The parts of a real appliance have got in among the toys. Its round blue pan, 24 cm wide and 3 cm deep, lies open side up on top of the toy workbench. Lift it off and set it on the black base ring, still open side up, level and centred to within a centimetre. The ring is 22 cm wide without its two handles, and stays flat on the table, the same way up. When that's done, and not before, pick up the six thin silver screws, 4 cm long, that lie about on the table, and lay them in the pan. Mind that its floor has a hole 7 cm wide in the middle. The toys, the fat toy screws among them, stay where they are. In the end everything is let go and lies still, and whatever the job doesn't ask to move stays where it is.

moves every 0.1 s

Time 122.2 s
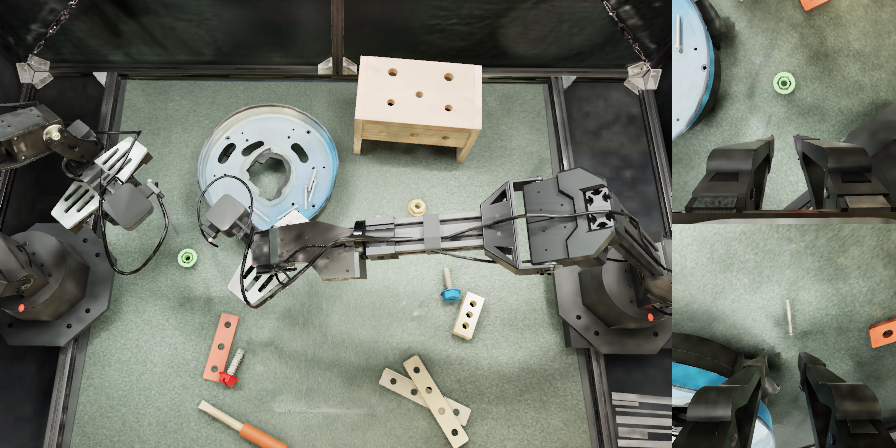C571 R475712309480597515439499421024 L425697324520596483563500577015

R501513494502491499500
R500513494502492500500
R501512495501493499500
R501508496501496499500
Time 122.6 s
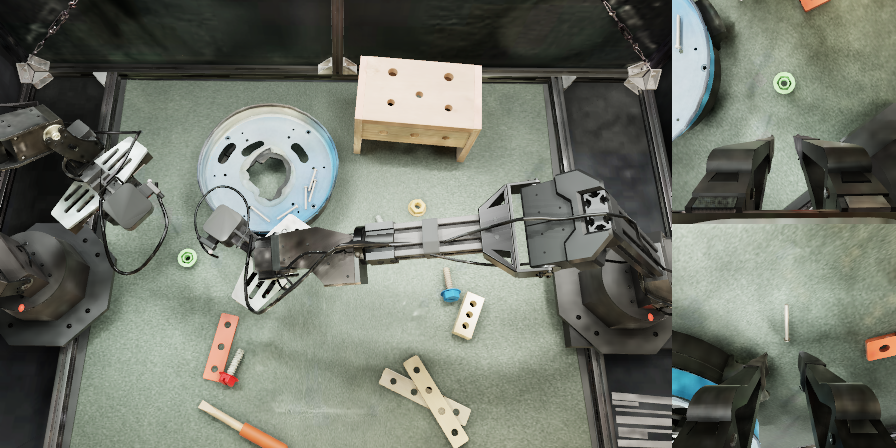C571 R474715308478596515446501416024 L425697324520596483563500577015

R502505497
R502505497
R502505497
R502504497
R502504498
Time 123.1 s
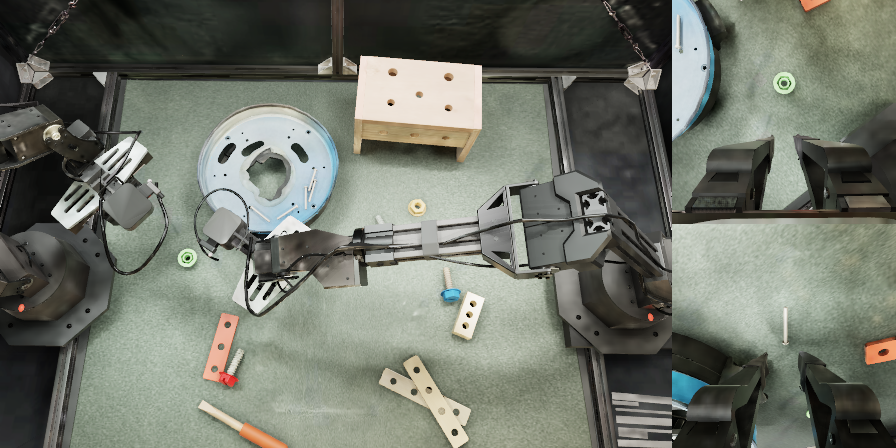C571 R474715308479597515447501415024 L425697324520596483563500577015

R502503499
R501502500
hold
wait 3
R500506500
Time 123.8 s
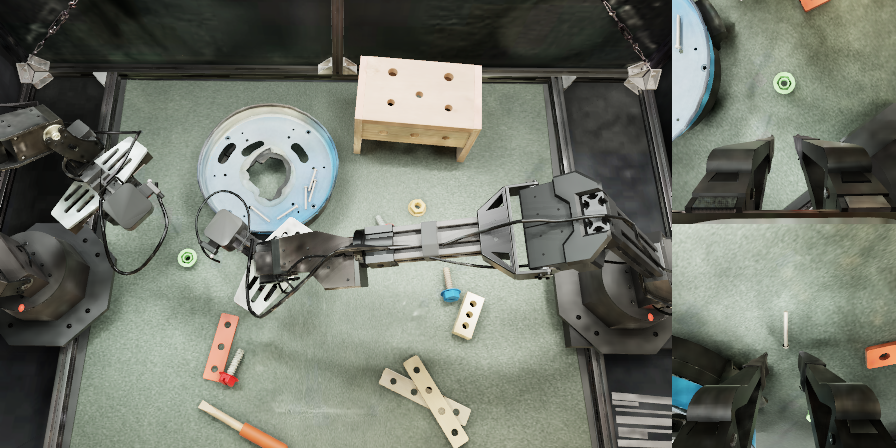C571 R475716307479597515447501415024 L425697324520596483563500577015

R501514501499499501500
R500516501
R501515502
R500510503
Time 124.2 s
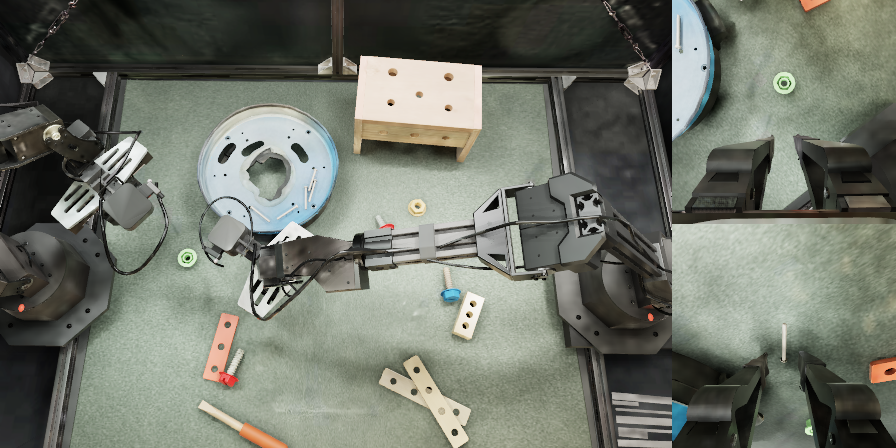C571 R475721307478597514448501414024 L425697324520596483563500577015

R500508504
R500504504500501500484
R500502504500501500484
R501502504500502500491
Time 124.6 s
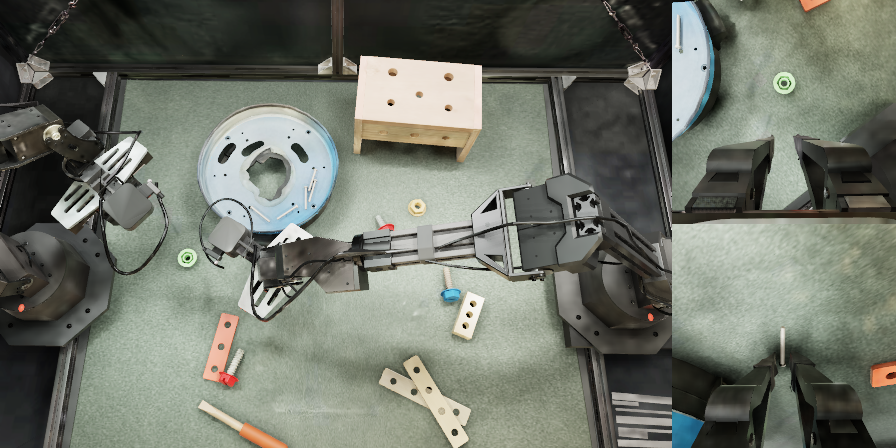C571 R474722307477596514449500414009 L425697324520596483563500577015

R501502504
R501502504
R502502503
R501502503
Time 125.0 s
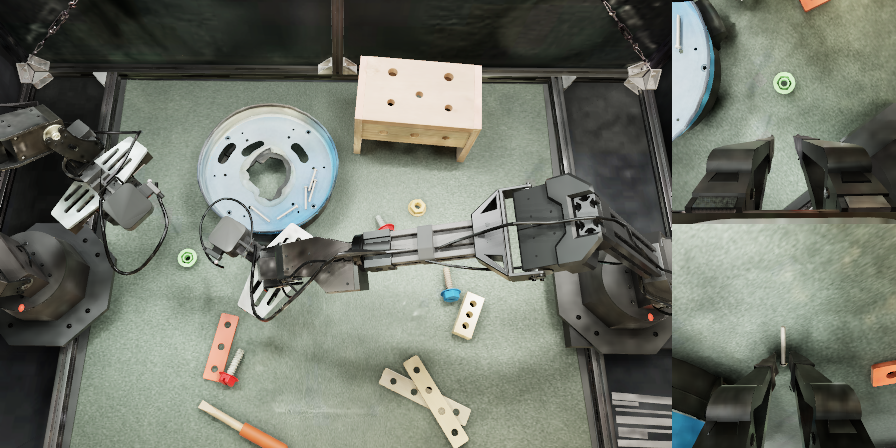C571 R474722307477596514448500414009 L425697324520596483563500577015

R502502503500501499491
R502502503500500499491
R501502503500500499495
R502502503
R502502503
R501495503
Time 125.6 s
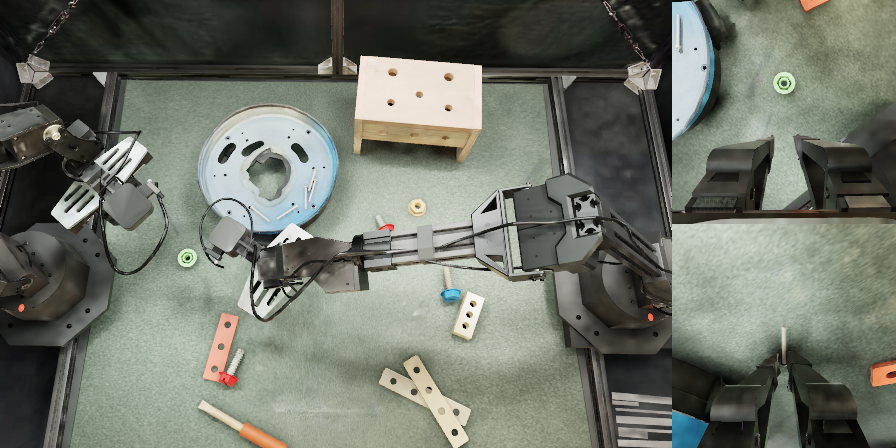C571 R474722307477596514448500414005 L425697324520596483563500577015

R501488502
R501476502
R498463502
R494451501500501503496
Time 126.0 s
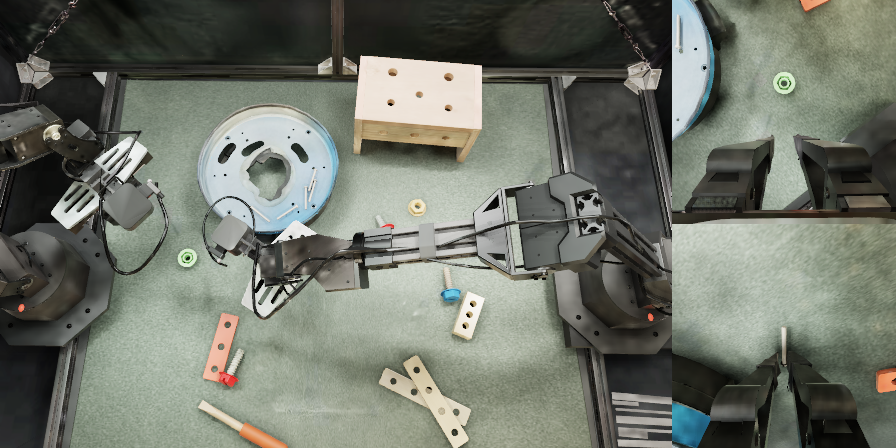C571 R477719307483597515448504415005 L425697324520596483563500577015

R490442500500500505496
R490442500500500506496
R491446499499500505496
R492458498499500505496
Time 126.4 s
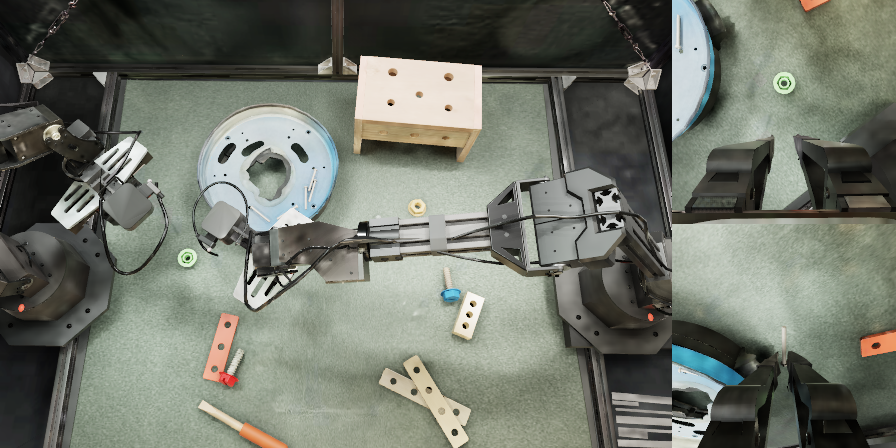C571 R477707308483597515447503415005 L425697324520596483563500577015

R492470499500500505496
R493478498500499505496
R492479499500499505496
R492479499500500505496
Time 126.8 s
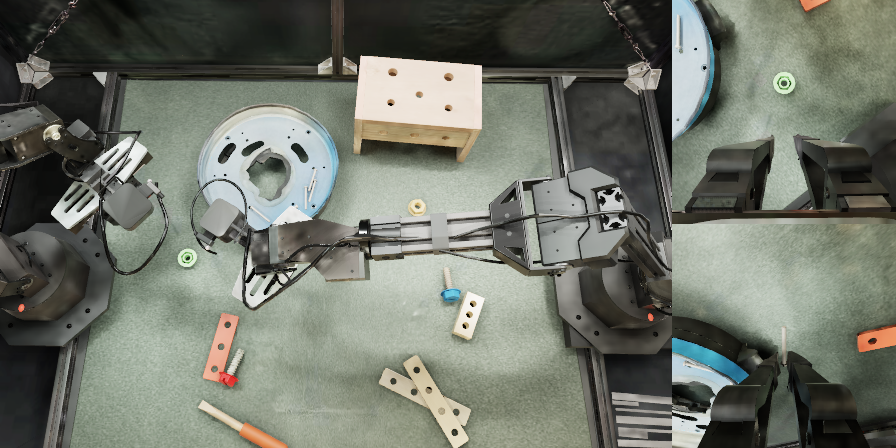C571 R477705308482597515447503415004 L425697324520596483563500577015

R493479499500500505496
R495484499500500504500
R496490500
R497495499
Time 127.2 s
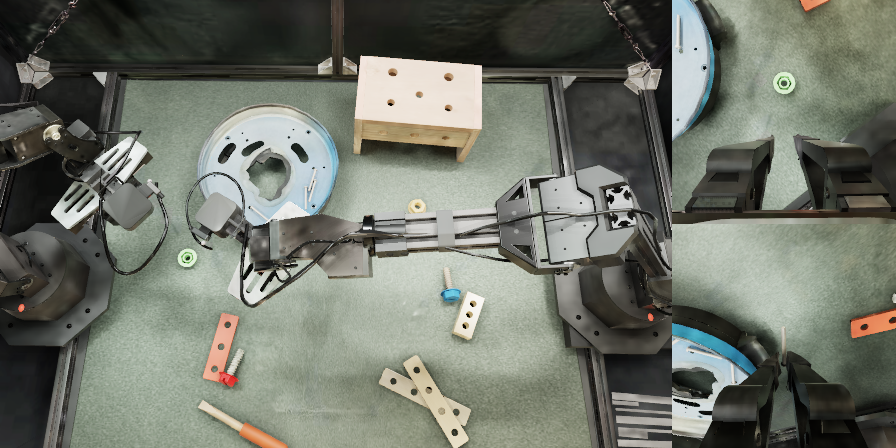C571 R475701308479597515447501415003 L425697324520596483563500577015

R499498499
hold
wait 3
R501500507500491500497
R502499514500483500497
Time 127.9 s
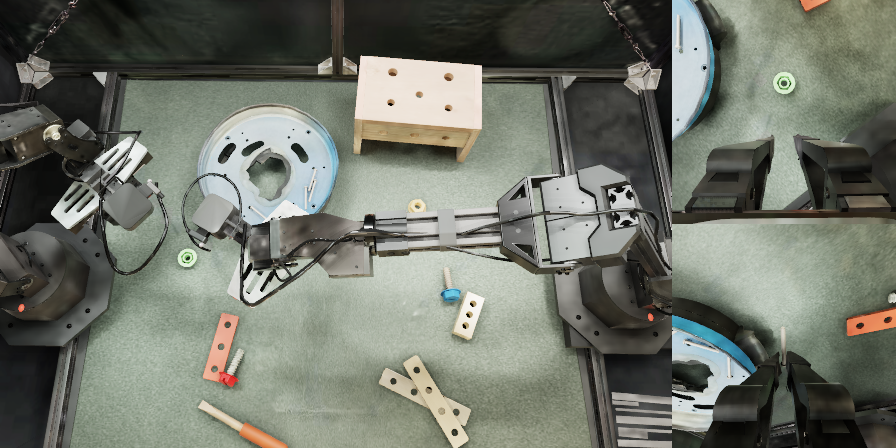C571 R474700308476596513454501411003 L425697324520596483563500577015

R504501520499480499497
R506503526499481499497
R507505525499480498497
R507505523499479499497
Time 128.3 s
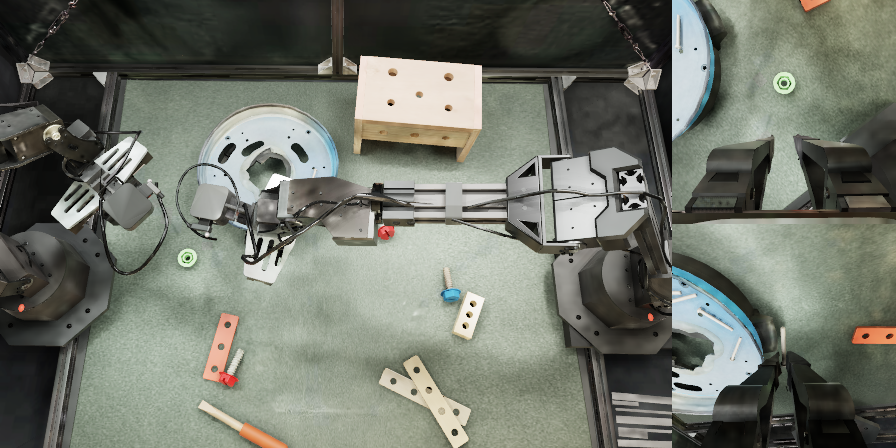C571 R475699315474596506481501402003 L425697324520596483563500577015

R507505522499479498497
R507504521499480499497
R507504521499480498497
R507504521499480498497
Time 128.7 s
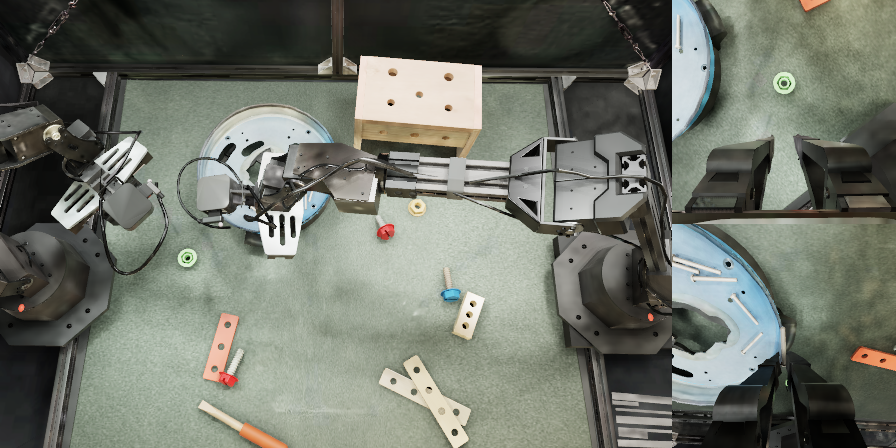C571 R476698323474596499509502400003 L425697324520596483563500577015

R506506521499480499497
R504510520498480499497
R504517517498479498497
R504524515498479497497
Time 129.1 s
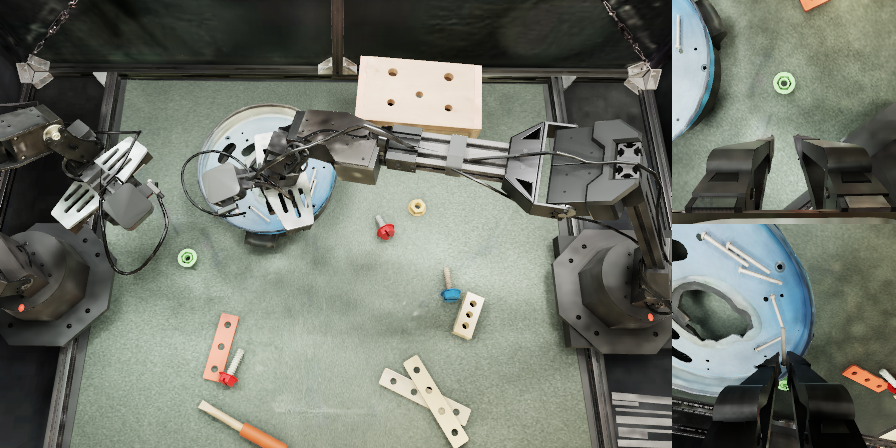C571 R477699329474596492536502407003 L425697324520596483563500577015

R503529508498484497497
R503531505497490498497
R502528501498495498497
R503526499498498497497
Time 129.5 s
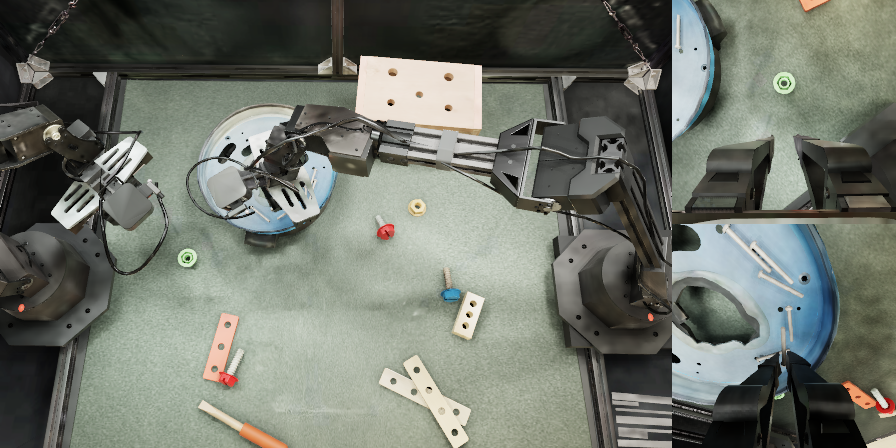C571 R477703331475596489548503412003 L425697324520596483563500577015

R505524498497500497497
R506524498497501496497
R506521499498501496514
R506519499498501496506
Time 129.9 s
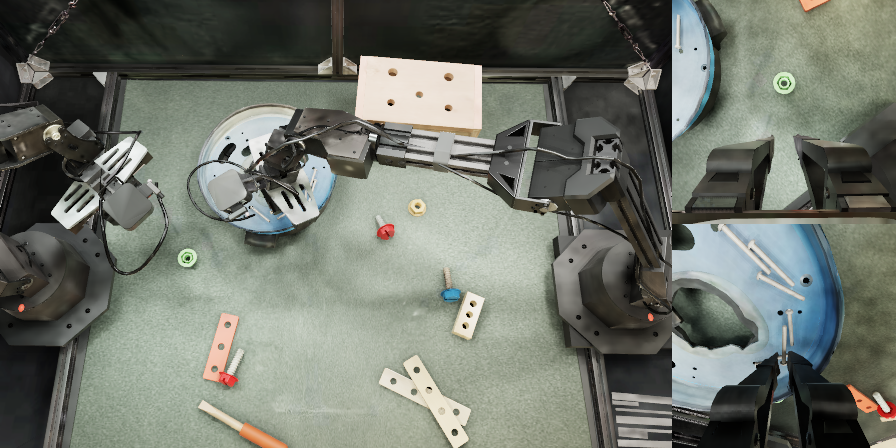C571 R476705331475596489548503413008 L425697324520596483563500577015

R506517499498500497510
R506516499498500497505
R507506499498501496505
R507496499498501496500
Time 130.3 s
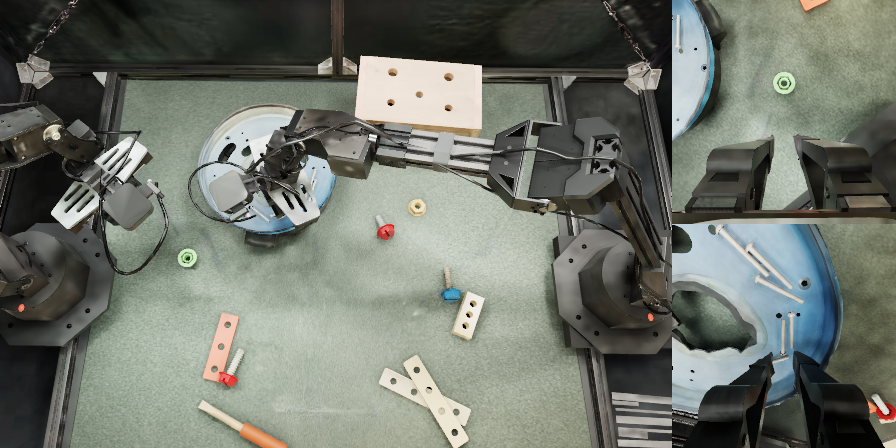C571 R477706331476596488549501413015 L425697324520596483563500577015

R508484497498501497500
R509472496
R515470491
R521474485
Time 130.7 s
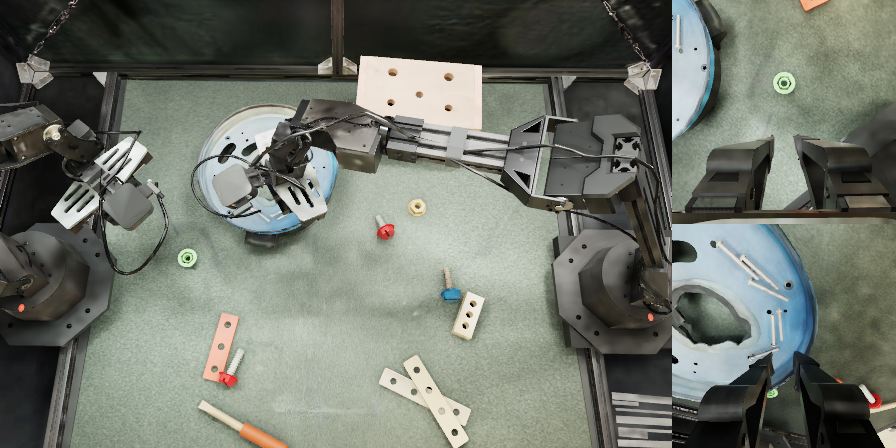C571 R481698330478597488548500412015 L425697324520596483563500577015

R529487481
R531496475
R532501473
R531502474
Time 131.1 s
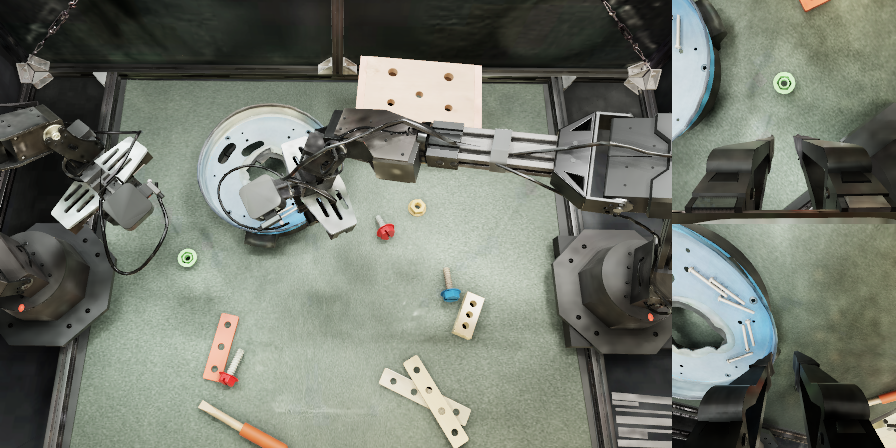C571 R491695323477597488547500412015 L425697324520596483563500577015

R522504481
R520504484
R518505485
R518504485
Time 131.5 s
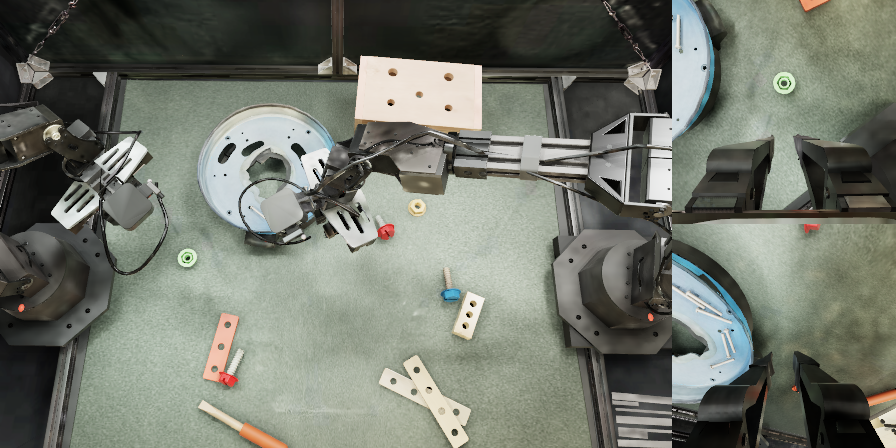C571 R498695319477596488547501412015 L425697324520596483563500577015

R515505485
R511505489
R510506491
R510506491
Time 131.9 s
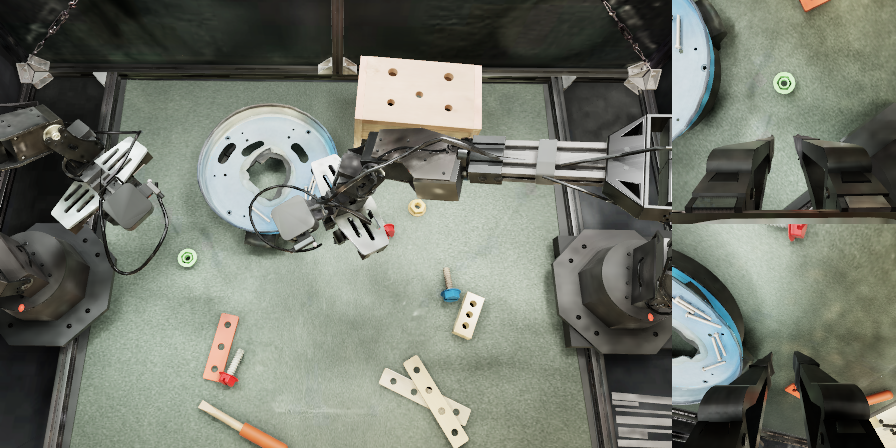C571 R501695317476596488547501412015 L425697324520596483563500577015

R510505490
R510505490
R509506490
R508506491
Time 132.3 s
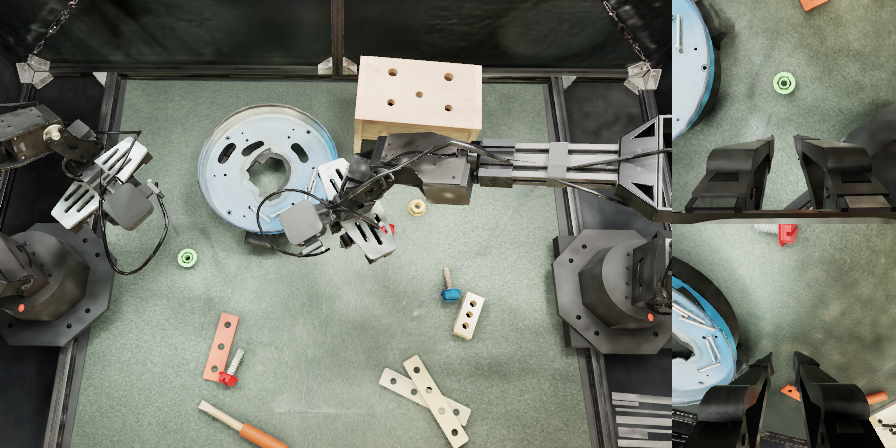C571 R503695315476596488547501412015 L425697324520596483563500577015

R506506493
R504506495
R503506495
R503506495
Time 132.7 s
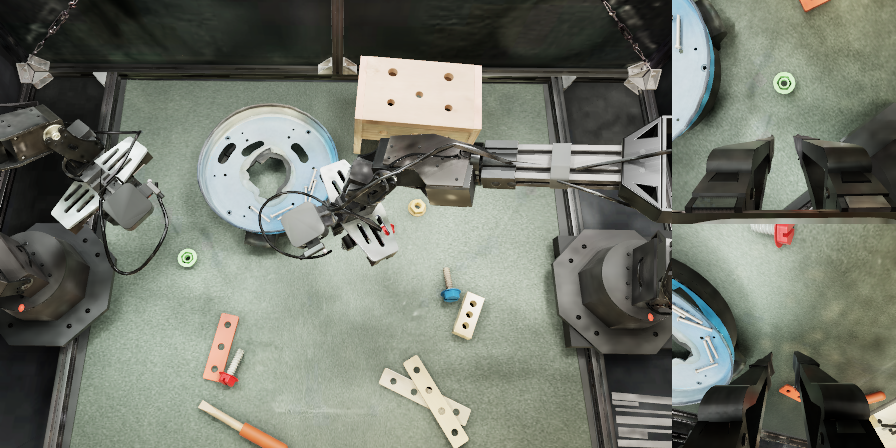C571 R504695315476596488548501412015 L425697324520596483563500577015

R503505496
R502504497
R501503498
R501503499
R501502500
R500502500
hold
